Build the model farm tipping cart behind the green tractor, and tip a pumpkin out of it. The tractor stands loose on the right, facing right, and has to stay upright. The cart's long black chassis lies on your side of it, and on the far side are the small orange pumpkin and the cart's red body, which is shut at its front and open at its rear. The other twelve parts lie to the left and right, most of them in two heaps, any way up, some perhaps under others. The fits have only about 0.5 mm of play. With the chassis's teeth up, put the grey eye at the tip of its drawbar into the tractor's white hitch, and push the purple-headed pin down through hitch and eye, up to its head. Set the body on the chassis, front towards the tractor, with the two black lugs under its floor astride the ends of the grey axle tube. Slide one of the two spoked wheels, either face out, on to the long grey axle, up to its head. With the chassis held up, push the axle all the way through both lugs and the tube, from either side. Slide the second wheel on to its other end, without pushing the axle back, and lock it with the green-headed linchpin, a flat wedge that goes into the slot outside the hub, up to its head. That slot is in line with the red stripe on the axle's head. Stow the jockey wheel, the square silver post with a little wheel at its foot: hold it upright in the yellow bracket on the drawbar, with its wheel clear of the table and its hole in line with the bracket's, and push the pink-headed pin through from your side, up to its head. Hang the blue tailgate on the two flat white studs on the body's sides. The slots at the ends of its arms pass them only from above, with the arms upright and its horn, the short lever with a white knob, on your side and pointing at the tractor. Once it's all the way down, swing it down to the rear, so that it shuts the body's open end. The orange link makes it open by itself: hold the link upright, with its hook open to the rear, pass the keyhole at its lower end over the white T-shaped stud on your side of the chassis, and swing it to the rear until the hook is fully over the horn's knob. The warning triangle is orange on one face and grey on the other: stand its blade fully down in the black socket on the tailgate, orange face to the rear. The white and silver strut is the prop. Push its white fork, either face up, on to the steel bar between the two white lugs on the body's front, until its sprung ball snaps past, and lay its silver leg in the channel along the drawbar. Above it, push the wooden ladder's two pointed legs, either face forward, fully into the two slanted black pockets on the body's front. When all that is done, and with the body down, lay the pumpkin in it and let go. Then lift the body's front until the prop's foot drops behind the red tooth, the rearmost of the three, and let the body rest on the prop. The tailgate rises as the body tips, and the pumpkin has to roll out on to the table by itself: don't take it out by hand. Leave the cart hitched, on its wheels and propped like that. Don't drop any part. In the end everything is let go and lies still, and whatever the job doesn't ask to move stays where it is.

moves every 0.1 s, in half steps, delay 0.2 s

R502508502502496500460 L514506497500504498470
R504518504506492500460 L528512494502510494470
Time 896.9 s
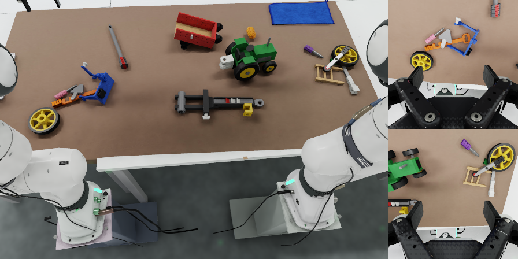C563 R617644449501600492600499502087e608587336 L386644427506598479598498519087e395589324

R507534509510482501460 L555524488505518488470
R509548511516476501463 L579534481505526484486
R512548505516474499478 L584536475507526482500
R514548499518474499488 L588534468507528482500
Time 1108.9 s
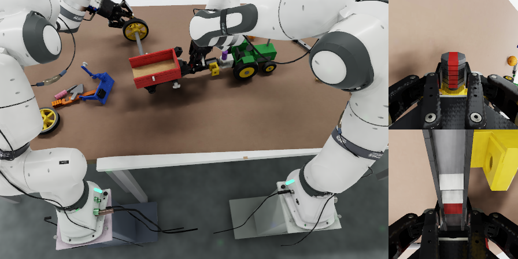C563 R498712426467594491525500403033e582595347 L436713491571570513567428519033e391621371

L505496482
L507496482
L507496482
L507498482
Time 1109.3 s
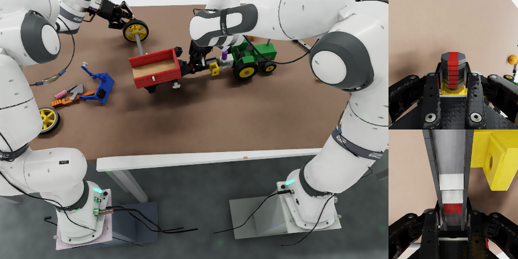C563 R498712426467594491525500403033e582595347 L436713489570570513567428519033e391620370

L507498482
L509498485
L509496487
L509496489
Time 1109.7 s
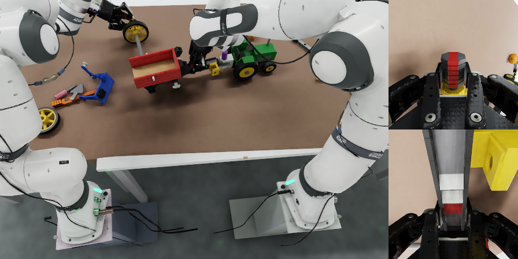C563 R498712426467594491525500403033e582595347 L437713487570570513567428519033e391618369

L507496490
L507496492
L506496494
L506496494
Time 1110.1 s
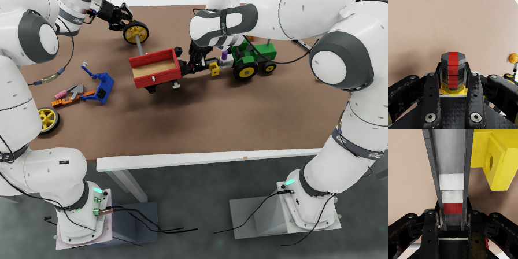C563 R498712426467594491525500403033e582595347 L437713487570570513567429519033e391618369

L504498494
L502498494
hold
hold
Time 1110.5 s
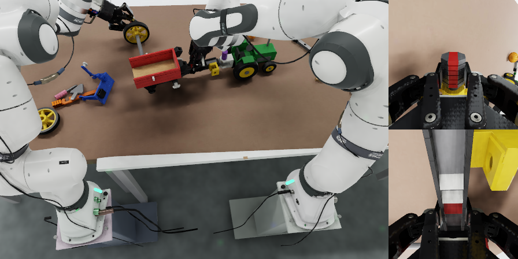C563 R498712426467594491525500403033e582595347 L438713486571570513567428518033e391617368

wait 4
L498502498500500502490
L498504496
L499504490500498504490
L499506484498498506490
L499506480495498508490
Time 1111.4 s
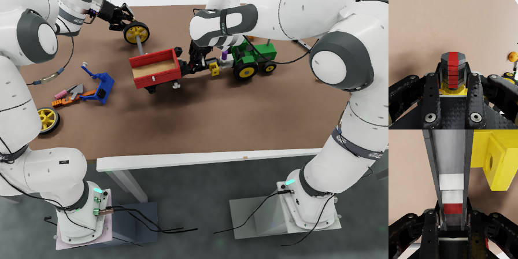C563 R498713426467594491525500403033e582595347 L438713486570570514567428518033e391616368

R500496502 L502506476495498508490
R500496502 L502508474493498510490
R500496502 L502508474493496512490
R500496502 L502506474493496512490
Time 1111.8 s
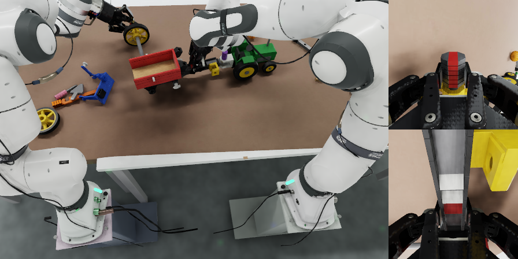C563 R498713426467594491525500403033e582595347 L438713483569571513568429519033e392615366

R500496502 L500506476493496514490
R500496502 L500506476491496513490
R500496502 L498508476491496513490
L496508476489494515490
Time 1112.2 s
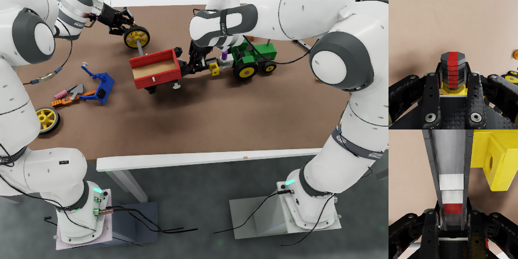C563 R498713426467594491525500403033e582595347 L438714479568572513569431520033e392612364

L493510478489494517490
L496508476489494517490
L498510470489496519490
L504510462487496521490
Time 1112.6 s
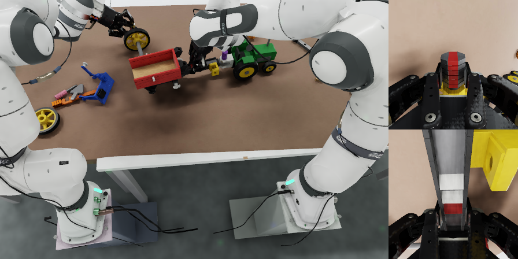C563 R498713426467594491525500403033e582595347 L438714477566574513571433522033e393611362

R500498504 L507510454486498523490
R500498504 L509508450486498525490
R500498506 L511506449486498525490
R500498506 L509504448486498527490
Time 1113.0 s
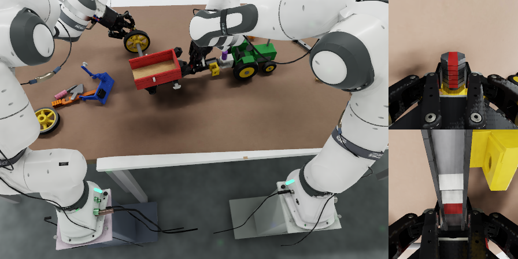C563 R498712426467594491525500403033e582595347 L438714474561578512575438524033e395608360

R500498506 L509504448486496527490
R500498506 L509504447486496529490
R500500506 L510504445486496529490
R500500506 L512504441486496531490
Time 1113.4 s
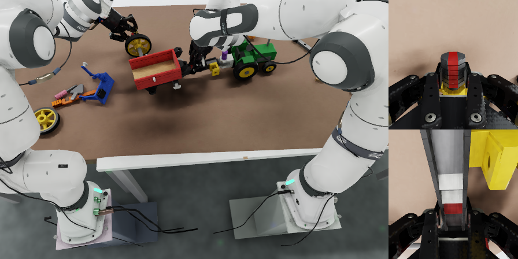C563 R498712425467594491525499403034e582595347 L440714468553584508581447526033e398605356

R500500506 L512504441486496531490
R500500506 L510504441486496531490
R500500506 L510504443486496531490
R500500504 L510504443486496531490
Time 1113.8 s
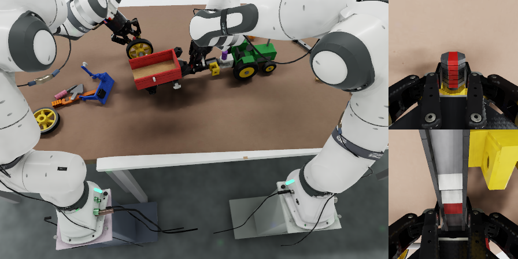C563 R498712426467594491525499403034e582595347 L443714461543590504586458527033e401602352

R500500504 L510504443486496531490
L510504441486496531490
L510502439486496531490
L510502439486496531490
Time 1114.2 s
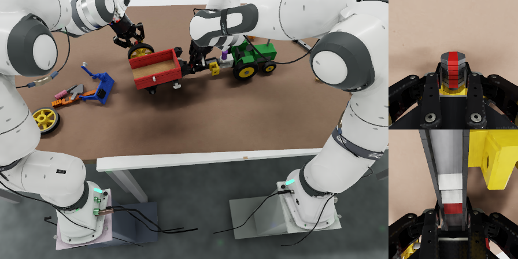C563 R498712426467594492524500403034e582595347 L445715454532595501591469528033e404600348

L510502439488496531490
L508502442488494531490
L507500446488494531490
L503500460490494523490
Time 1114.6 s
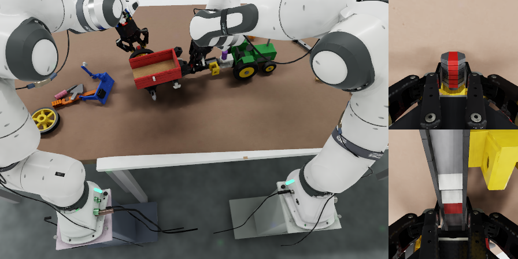C563 R498712426467594492524500403034e582595347 L447715447522597497594480529033e406598345

L500500466493494522490
L498500472495494522490
L496502476495494520490
L497502480495494520490
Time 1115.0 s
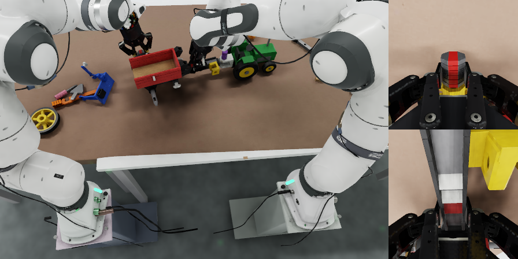C563 R499712426467594492524500403034e582595347 L448714442515599493595488529033e407597343

L495500482497494520490
L497500488497496518490
L496498494497498518490
L498498500499500516490
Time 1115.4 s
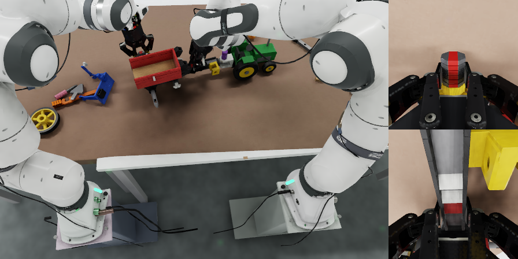C563 R499712426467594492525500403034e582595347 L449714440511599493595492529033e408597342

L498496506499502514490
L497496508499502514490
L497496510499502514490
L497496508499502514490
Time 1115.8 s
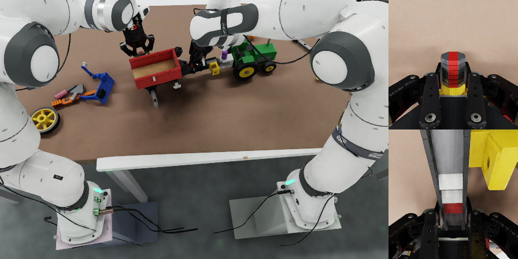C563 R499712426467594492525500403034e582595347 L449714440509599493596493528033e408597342

L497498508499502512490
L498498506499500512490
L498498506499500512490
L498498506497500510490
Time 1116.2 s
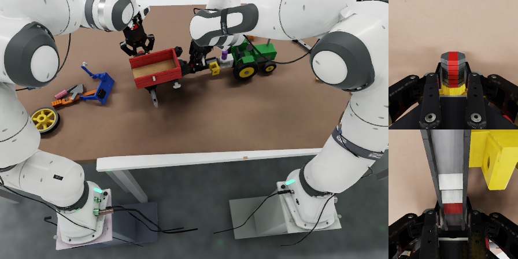C563 R499712426467594492525500403034e582595347 L449714441508599494596494528033e408597342

L498500506497500508490
L500504506
R500504498 L500508506
R500506498 L500508506
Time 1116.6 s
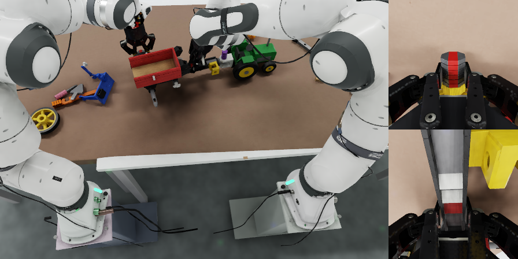C563 R498712426467594492525500403034e582595347 L448713441503600493596499528033e409597342

R500506498 L500508504
R500504498 L500506504
R500504498 L502502504
hold
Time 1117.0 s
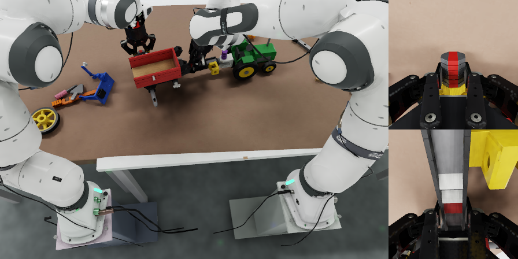C563 R498712427467594492525500403034e582595347 L448714441502600492596500527033e410597343

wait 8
L500498502
L500500500
hold
L498500498
L498500498500500500519
L498500498500500500519
L498500498500500500519
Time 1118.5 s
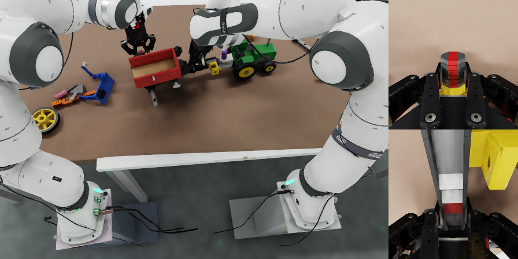C563 R498712427467594492525500403034e582595348 L448714441502600492596500527033e410598344

L498500498500500500513
hold
R502498496
R502498496
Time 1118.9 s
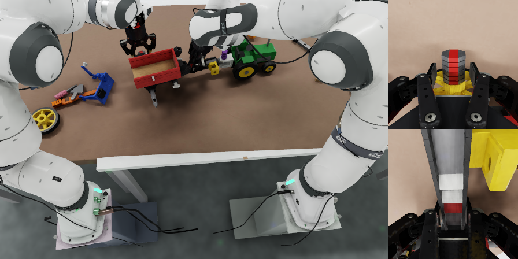C563 R498712427467594492524500403033e582595348 L448714441502600492596500527052e410598343

R502498496
R502498496
R502498496
R502498496
R502498496
R502498496 L498496498
R502498496 L500490498
R502498496 L500474498
R502498496 L500458498
R502498496 L500436498
R502498496 L498418494
R502498496 L487406485496500500508
R502498496 L475400476492498497508
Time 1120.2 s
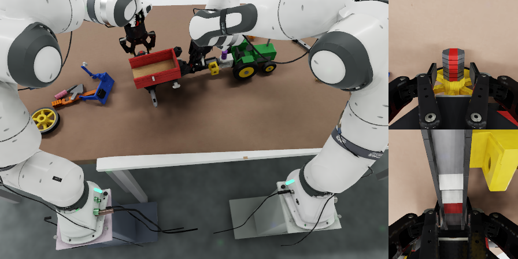C563 R498713427467594492524500403033e582595348 L448710442503600493596499527051e409597342

R502498496 L451404459486498495508
R502498496 L433408446480498493500
R502498496 L426426437479498489500
R502498496 L428442433479498487500
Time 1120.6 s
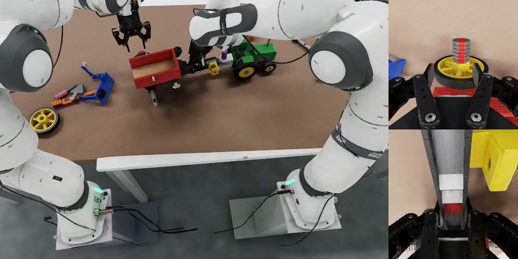C563 R498713427467594492525500403033e582595348 L444698439502599490596501529059e407594337

R502498496 L436458434481498485500
R502498496 L438472430481498485500
R502498496 L441482424479498485500
L441486424481498485500
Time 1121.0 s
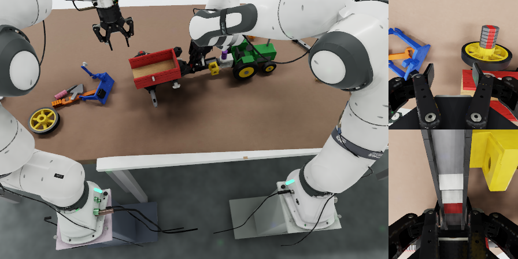C563 R498713426467594492525500403033e582595348 L429689431505598479595502530059e402591331

L441488422481498485500
L439488422481498485500
L441488422483498483500
R500498504 L441488424483498483500
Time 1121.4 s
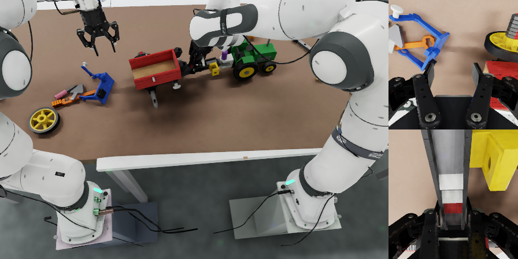C563 R498712426467594491525500403033e582595347 L417689422507595470595503531059e399590328

R500498504 L441488424483498483500
R500498504 L445488426483498483500
R500498504 L445490426483496483500
R500498504 L443490426483496485500
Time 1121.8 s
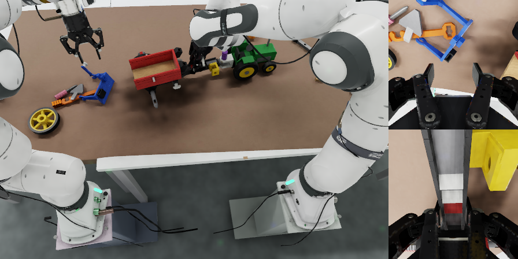C563 R498712426467594491525500403033e582595347 L407689414511592462595502532059e397589326

R500498504 L445490428485498485500
R500498504 L443490428485498485500
R500498504 L439490428485498487500
R500498504 L436490430485500489500
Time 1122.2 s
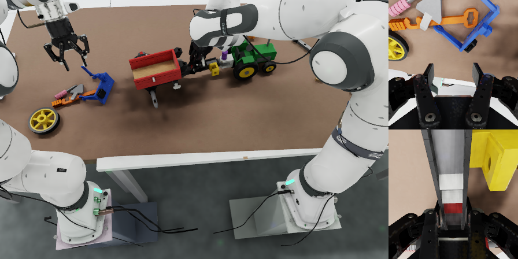C563 R498712426467594491525500403033e582595347 L396688405516588454594501534059e395589324

R500498504 L432492429485500489500
R500498504 L428494429483502491500
R500498504 L428496429483502491500
R500498504 L428504431483502491500
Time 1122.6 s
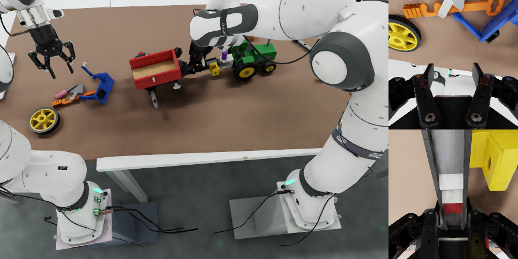C563 R498712426467594491525500403033e582595347 L385688397521582447593500536059e393589324

R500498504 L428514433482502493500
R500498504 L432520439482502493500
R500498504 L436536444480502493500
R500498504 L439546448481502491500
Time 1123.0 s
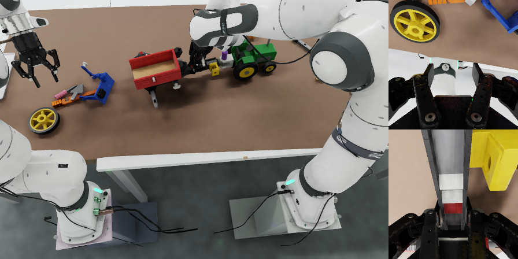C563 R498712426467594491525500403033e582595347 L374689387524578442593500538059e391589324

L451544459480502493500
L458546465482502493500
L466542472484504493500
L471536478486504495500
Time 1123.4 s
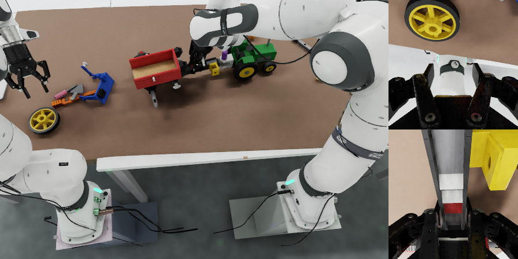C563 R499712426467594491525500403033e582595347 L365695379527571436592500539059e388590328

L475532482490504495500
L477526486492504495500
L479524491494504496500
L482518495496504498500
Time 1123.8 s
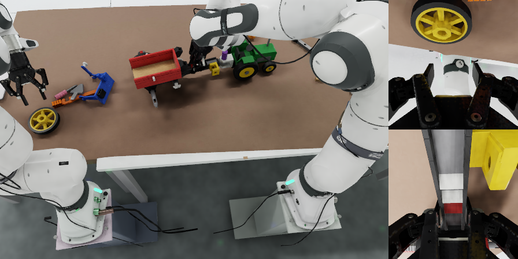C563 R499712426467594491525500403033e582595347 L362700376528567432592501539059e387592332

L482516497
L484516497496504498500
L484518497
L482518495496504498500
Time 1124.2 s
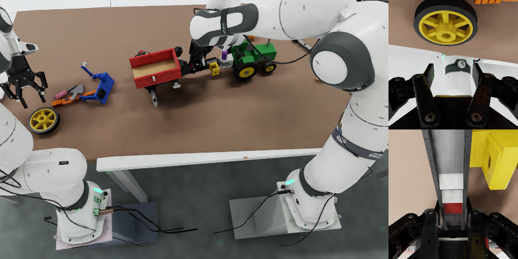C563 R499712426467594492525500403033e582595347 L360702375529566430592501539059e386593334

L482520495496504498500
L484516497
L486512499
L488508501
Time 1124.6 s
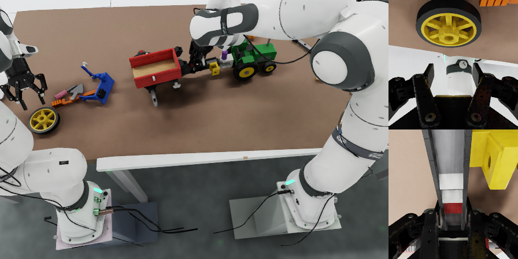C563 R499712426467594492525500403033e582595347 L359704374529564429592501539059e386593335

L490506503
L492504503
L494502504
L496500506
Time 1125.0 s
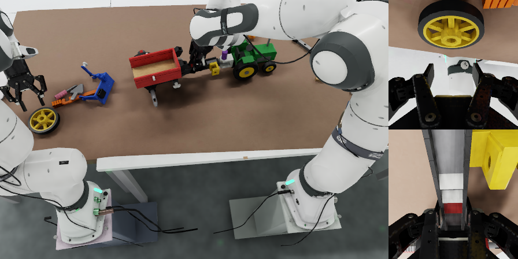C563 R499712426467594492525500403033e582595347 L358705374529564429592501538059e386594336

L498498506
L500498504
hold
hold
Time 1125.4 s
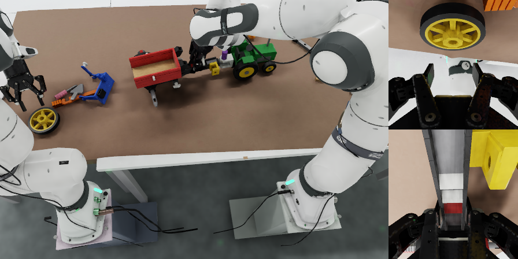C563 R499712426467594492525500403033e582595347 L358705374529564429593500538059e386594337

hold
hold
hold
hold
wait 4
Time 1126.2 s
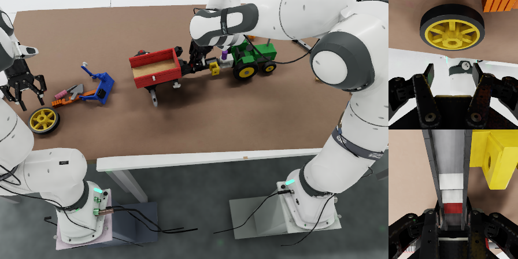C563 R499712426467594492525500403033e582595347 L358705374529564429593501537059e386594337

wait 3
L500506498
L500514496
L503528492
L503542488
L505552484
L507558482
L507546484
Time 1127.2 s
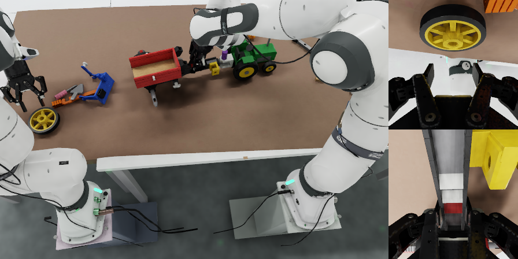C563 R499712426467594492525500403033e582595347 L358707374528563428593501537059e386595338

L507540486
L507536488
L509534491
L509528493
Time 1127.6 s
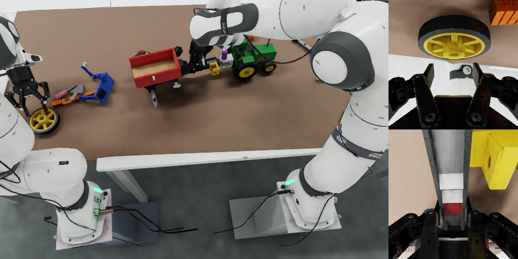C563 R499712426467594491525500403033e582595347 L358712372528563427593502537059e385596340

L509528493
L509530493
L509530493
L509530493
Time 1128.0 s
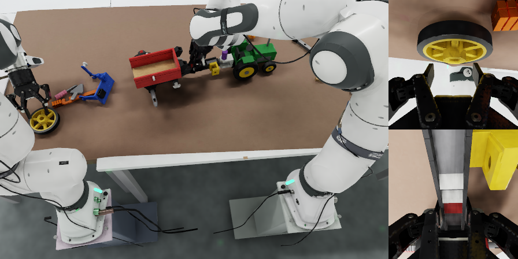C563 R499712426467594491525500403033e582595347 L358714371528563427593502537059e385596341

L509528493
L508524495
L508520495
L508518497
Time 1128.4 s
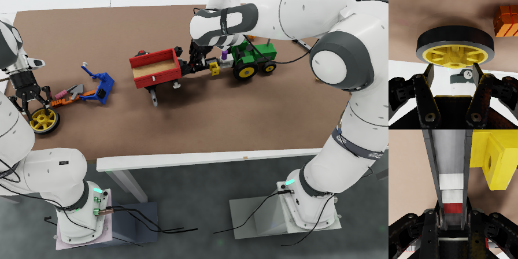C563 R499712426467594491525500403033e582595347 L358716370528563427593502537059e385596341

L508516497
L508516499
L508516499
L508512497
L508508499
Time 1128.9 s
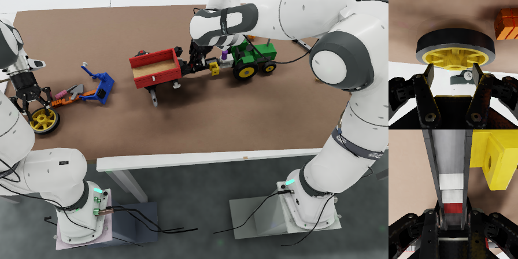C563 R499712426467594491525500403033e582595347 L358718370527563427593502537059e385596342

L508502501
L508498503
L508496505
L508496505
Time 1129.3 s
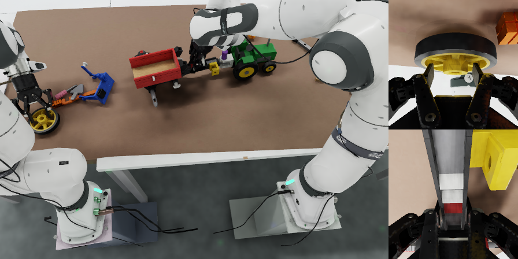C563 R499712426467594491525500403033e582595347 L359719370527563428593502536059e385596342

L506496502
L504496502
L502496502
L500496500
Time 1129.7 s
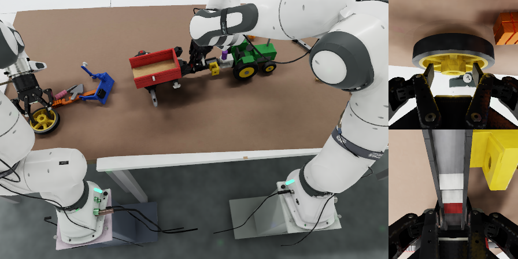C563 R499712426467594491525500403033e582595347 L359719370528564428593501537059e385596342

L500496500
hold
hold
hold
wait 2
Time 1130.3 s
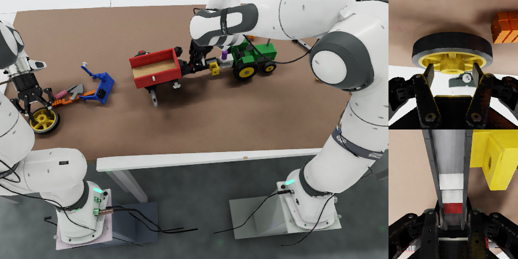C563 R499712426467594491525500403033e582595347 L359719370528564429593501537059e385596341

hold
hold
hold
hold
hold
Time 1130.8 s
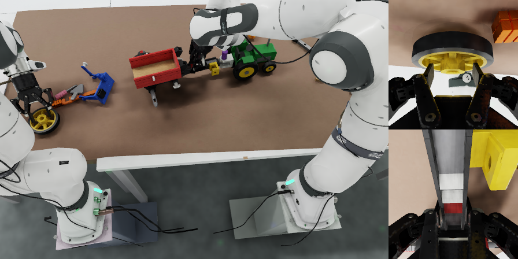C563 R498712426467594491525500403033e582595347 L359719370529564429593500538059e385596341

hold
L500500500500500500460
L500500500500500500460
L500500500500500500460
L500500500500500500460
L500500500500500500465
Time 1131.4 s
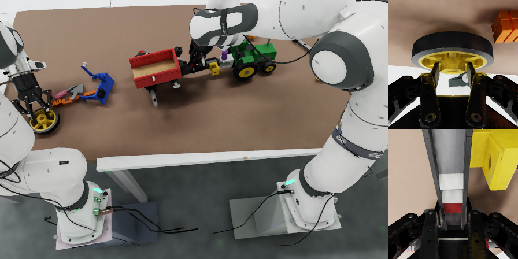C563 R498712426467594491525500403033e582595347 L359719370529564429593500538039e385596341

L500500500500500500465
L500500500500500500465
hold
hold
